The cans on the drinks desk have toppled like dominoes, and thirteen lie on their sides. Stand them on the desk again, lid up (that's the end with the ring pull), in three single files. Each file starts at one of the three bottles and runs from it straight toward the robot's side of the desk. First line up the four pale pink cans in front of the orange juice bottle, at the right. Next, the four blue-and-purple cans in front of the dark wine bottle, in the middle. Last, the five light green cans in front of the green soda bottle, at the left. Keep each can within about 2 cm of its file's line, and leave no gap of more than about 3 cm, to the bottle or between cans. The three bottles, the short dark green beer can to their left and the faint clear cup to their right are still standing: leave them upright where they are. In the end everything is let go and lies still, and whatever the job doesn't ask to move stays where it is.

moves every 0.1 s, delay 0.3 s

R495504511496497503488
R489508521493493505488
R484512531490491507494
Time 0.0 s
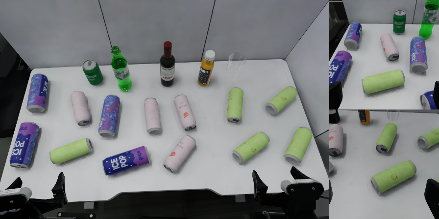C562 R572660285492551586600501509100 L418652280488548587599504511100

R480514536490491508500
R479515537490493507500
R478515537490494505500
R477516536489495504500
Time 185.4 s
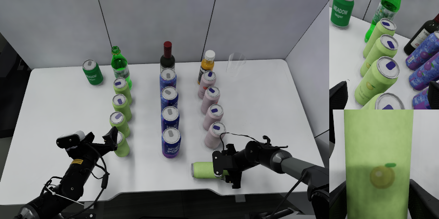C562 R549711297474597499499500600057 L450671319520544588590457501088

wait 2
R500503501 L510494499502507503500
R501506501 L521489497504513506500
R502508501 L532486495505519509500
R503508500 L540484493505523511500
R503507498 L544485492505524511500
R503506497 L545487491505525511500
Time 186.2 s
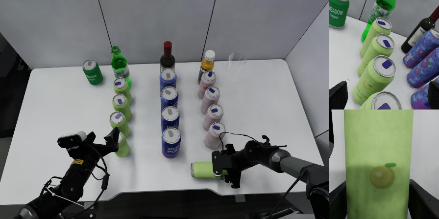C562 R548712297474596499499501600057 L452670318523543587591459496088

R503506495 L546490490504524510500
R504505495499500498490 L547493489503524511500
R504504495499500498524 L547496488503524512500
R504504495499500499524 L546497488503524512500
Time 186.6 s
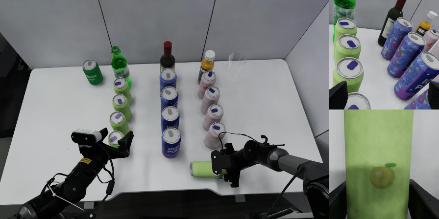C562 R548713298473596500498499600057 L465665316540541582591469472088

R504500495499500499517 L546499488502523511500
R505497495 L546500487503523511500
R505492495 L546499487504523511500
R505488495 L545500486504523511500
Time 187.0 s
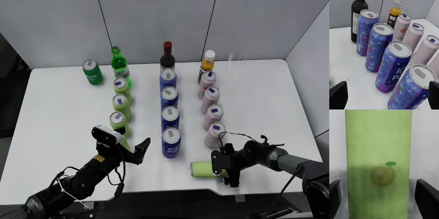C562 R548713298474596501499499600078 L479664313554545572584480450088

R505481496 L545501486504523511500
R506475498499499500500 L545502485504523511500
R508470499500501501520 L544504485504523511500
R509468499500502501520 L544505484504522511500
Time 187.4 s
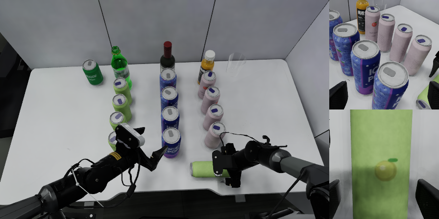C562 R549710298474596501499499600079 L494663309565549558570492429088

R517473500502508501511 L543507484505522511500
R525478501504513501500 L542509484505522511500
R532484502506516500500 L541512485505522512500
R534489500505517499500 L540514485504522513500
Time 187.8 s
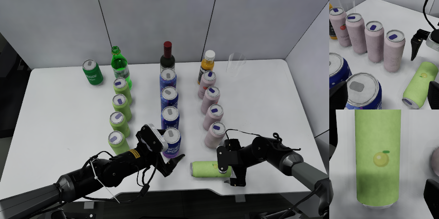C562 R551700299471596503501497600099 L508664305571554544552501415088

R535492498505517498500 L538518485503521513500
R535493497504517497500 L536521485503521514500
R535492497505517497500 L533527486501519514500
R535492497505517497500 L530530487500518515500
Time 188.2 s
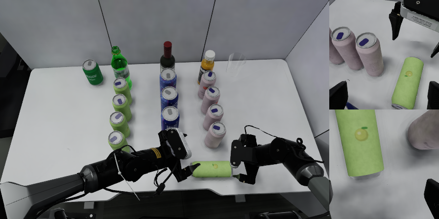C562 R561694302473595517521488597099 L521668301573562530530511405088

R535491497505518497500 L525535490499516515500
R534491496505518498500 L520538492498514516500
R531492496504516498500 L513539495496511515500
R526493495503514498500 L507535497495508513500
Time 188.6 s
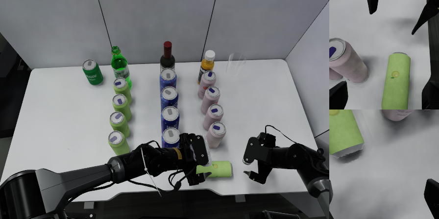C562 R572690304480593530540479589099 L531677297568572517510513401088

R521495496502511498500 L503530498494505510500
R513497496501507499500 L501519500496503507500
R511498497501506499500 L499515503496501505500
R510497497501505499500 L499514504496500505500
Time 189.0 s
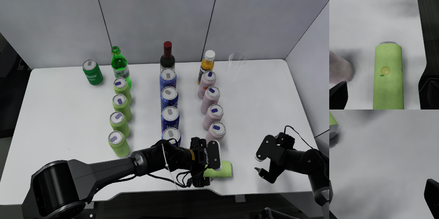C562 R581687304487592538553474581099 L534687296559580508500510400088

R511497497501505499500 L498514504496499505500
R509497498501505499500 L497513504496499504500
R508496499501504499500 L497512504496499504500
R508496499502504499500 L497511504496499504500
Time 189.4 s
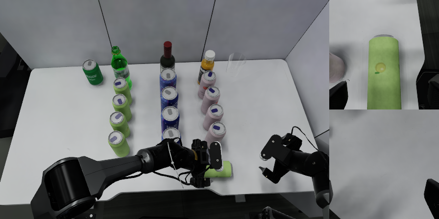C562 R585686304491591541559472576099 L535693296555584504499505400088

R509496499502504499500 L498511503496499504500
R508496499501504499500 L498510503496499503500
R504497499 L498507502497499502500
R502498499 L499504502
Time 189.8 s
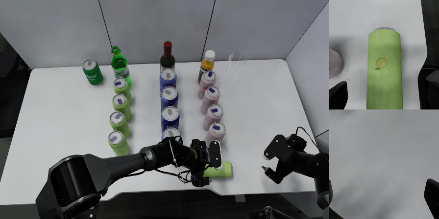C562 R588685304493590542562471573099 L534696296552585502500502400088

R502499499 L499502502
R502499499 L499502501
R502499499 L499502501
R501500499 L499502501
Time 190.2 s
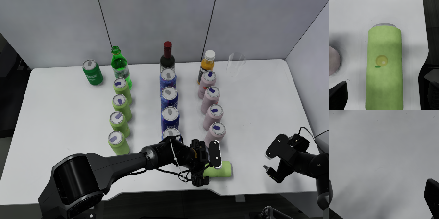C562 R588684304494590543563470571099 L534697297551586501500501400088

R501500499 L500502501
hold
hold
hold
hold
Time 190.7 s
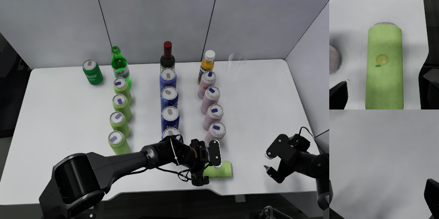C562 R589684304494590543564470571099 L533698297551586500500500400088

L503511501
L506523501
L508531501501500501500
L510532503
L509526502
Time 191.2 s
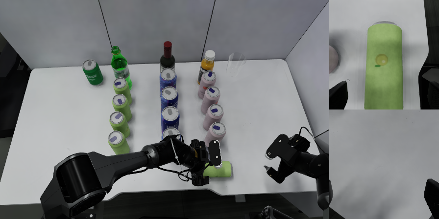C562 R589684304494590543564470571099 L534701297550587499501498400088

L510520501
L509514500
L508511500
L507507500
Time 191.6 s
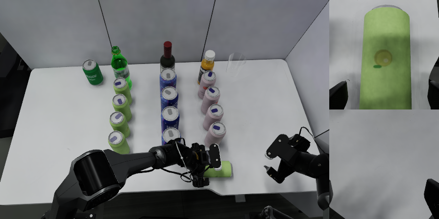C562 R589684304494590543564470571099 L535710297548588499501498400088

L506506500
L505503499502501499460
L505500499502501499460
L504499499502501499468
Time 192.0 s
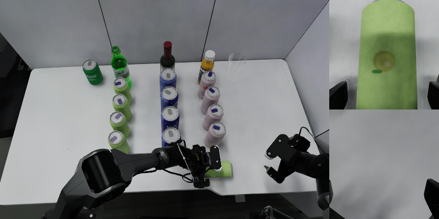C562 R589684304494590543564470571099 L536715297549587499501498400088

L504499499502501499486
L503498499502501500486
L503498499502501499485
L503498499
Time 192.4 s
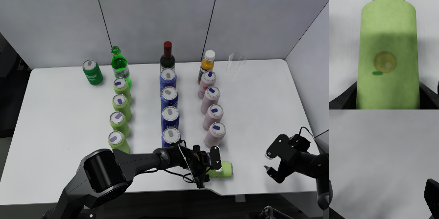C562 R589684304494590543564470571099 L537715297549587499501498400057

L502497500
L502491500
L502485501
L502474501500500498490
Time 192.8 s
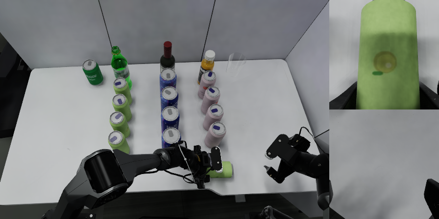C562 R589684304494590543564470571099 L537715297549587500500499400057

L502463501
L499453498502504498490
L496447497504507499490
L488449492505511502490
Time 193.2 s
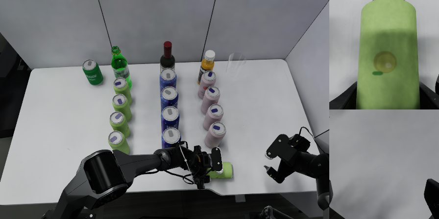C562 R589684304494590543564470571099 L536714296547588498499499400057

L481453487505514504490
L474458486505515505490
L471460486504515506490
L467463488504515507490
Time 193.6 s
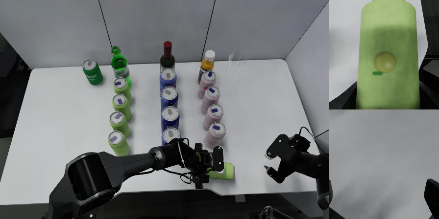C562 R589684304494590543564470571099 L534703294545589497490501400057

L464466489504515507490
L462468492504515507490
L460469495504515507490
L458471501504514508490
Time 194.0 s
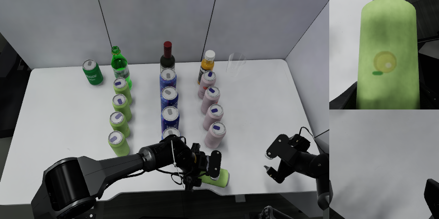C562 R589684304494590543564470571099 L524691289536593493472503404057

L456473505505513508490
L455477510506512508490
L454480512507512508490
L453483514509511509490
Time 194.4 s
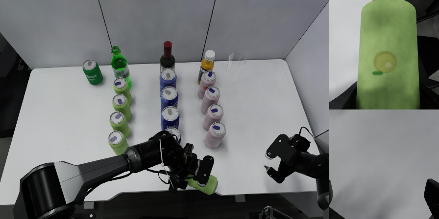C562 R589684304494590543564470571099 L514684287527596491458504409057

L453486515510511509490
L452489517513511510490
L452492517515512511490
L454495515517512512490
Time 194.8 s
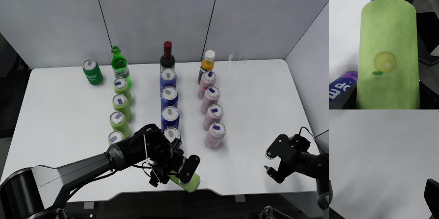C562 R589684304494590543564470571099 L499678291516599497444507417057

L456498513518512512490
L459500509519513512490
L463501507520513512490
L468501506520514511490
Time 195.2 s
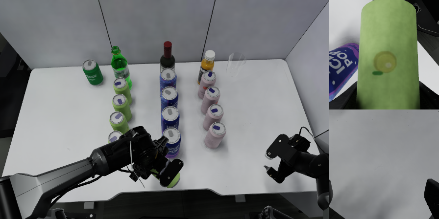C562 R589684304494590543564470571099 L487677295506599509434511426057

L470501506520513510490
L471502504521513509490
L472503503521512509490
L473504503521512509490
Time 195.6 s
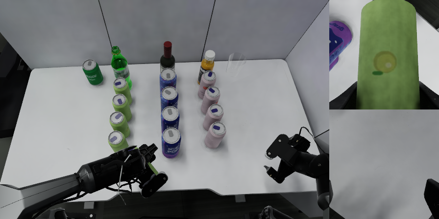C562 R589684304494590543564470571099 L476679296495596528421513440057

L474505504522511509490
L476505505522511510490
L477505506523510510490
L479505507523510510490
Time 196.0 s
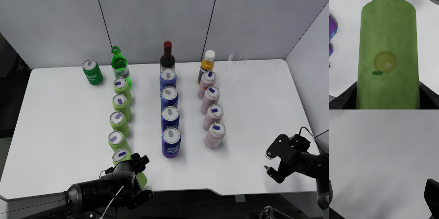C562 R589684304494590543564470571099 L467682295490587548411514457057

L479504509524508511490
L481504512524508513490
L483503514524507514490
L487503516522507513490
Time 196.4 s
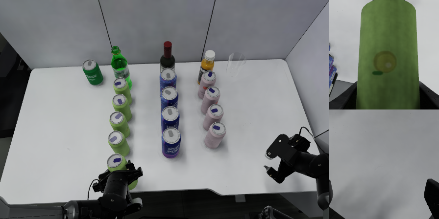C562 R589684304494590543564470571099 L461686295491572569404512475057

L490502517519506511490
L492499516515505508490
L494498514512502505490
L493498512509500504490
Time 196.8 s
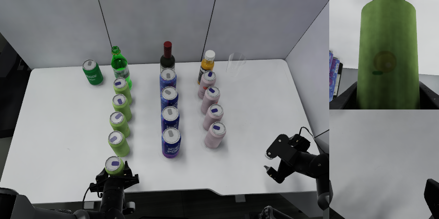C562 R589684304494590543564470571099 L458691297490557581401502486057

L493499511507499503490
L492499511506499503490
L492500510505499503490
L492499509505499502490
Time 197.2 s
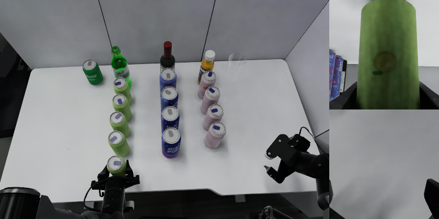C562 R589684304494590543564470571099 L459693299491553584401501489057

L491496508505499502490
L491494507506498502490
L491493507506498503490
L491493507506498503490
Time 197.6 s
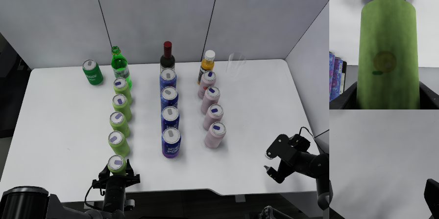C562 R589684304494590543564470571099 L459695300492553584401501490057

L491492507506499503490
L493492507505499502490
L495493505504499502490
L497496503
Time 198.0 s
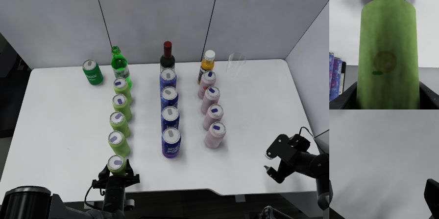C562 R589684304494590543564470571099 L458695300491552585401500489057

L499498501
hold
hold
hold
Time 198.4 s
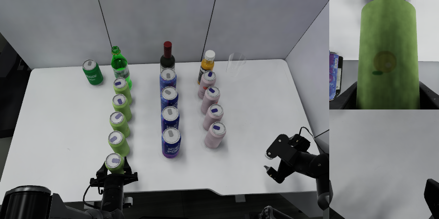C562 R589684304494590543564470571099 L457693302489549587401499488057

L500504501
L500507503
L500509503
L501510502
L501509501498500499490
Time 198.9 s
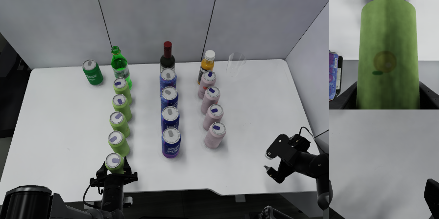C562 R589684304494590543564470571099 L456693302489548587401498488057

L501508500497500499490
L500507500
L500507499
L500506499498500499524
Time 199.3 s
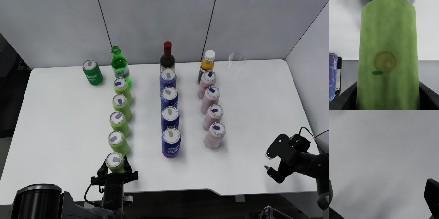C562 R589684304494590543564470571099 L456695303489548587401498488057

L500505499498500499524
L500504498498500499517
L499506497
L499506497497499499500
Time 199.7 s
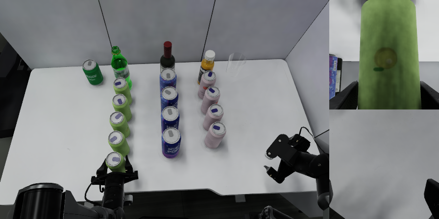C562 R589684304494590543564470571099 L457696304489547587401498489078

L500506497497499499500
L500506497497500500500
L500502495496500500500
L500497493496501499500
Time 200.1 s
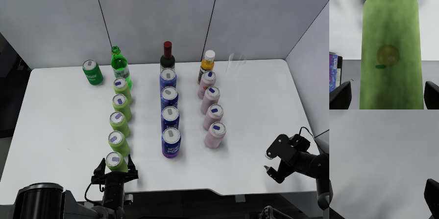C562 R589684304494590543564470571099 L457696304489547587401499488079

L501488490496502498500
L502482486495503498500
L503475481494504497500
L504471478492505497500
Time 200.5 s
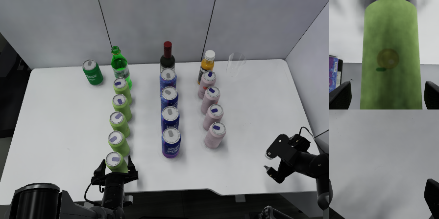C562 R589684304494590543564470571099 L457696303490550586401500489079

L505472480491500491520
L505475484490494486520
L504477488490491481511
L504477489489490479500
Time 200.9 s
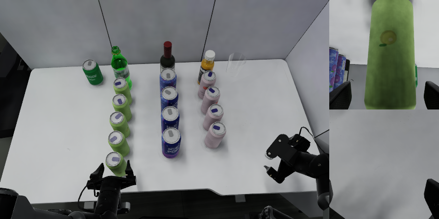C562 R589684304494590543564470571099 L457688296497558581400504493088

L500477493490489480500
L497477496490487480500
L491480501492484482500
L487483505493482484500
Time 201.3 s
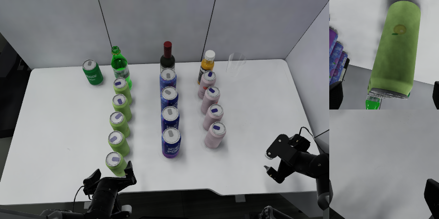C562 R589684304494590543564470571099 L458682293501566575404522482099

L482487510495479487500
L478490513496477489500
L475493515497475491500
L474495515498475491500
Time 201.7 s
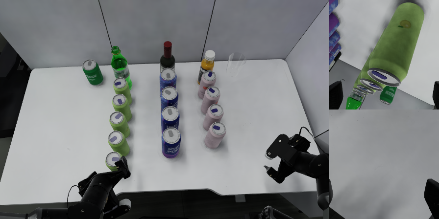C562 R589684304494590543564470571099 L454677294500572569416537461099

L474497513498475492500
L475499512499475492500
L477500510499475491500
L478501508499476490500
